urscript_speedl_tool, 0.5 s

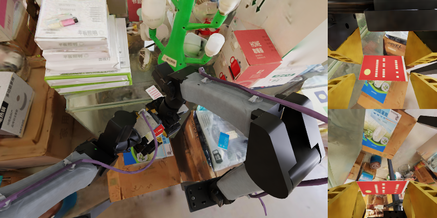R 46 556 191, -24 95 -18, 59 -1 -81, 78. L 15 554 169, 61 62 49, 63 0 -78, 90. Camera 615, 11 91 41, 99 -12 0

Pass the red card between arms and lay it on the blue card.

speedl(in_tool([0.091, 0.078, -0.020, 0.00, 0.00, 0.00]), a=5) # right
rq_move(51) # right
speedl(in_tool([0.012, -0.017, -0.010, 0.24, 0.00, -0.18]), a=5) # left
rq_move(42) # left
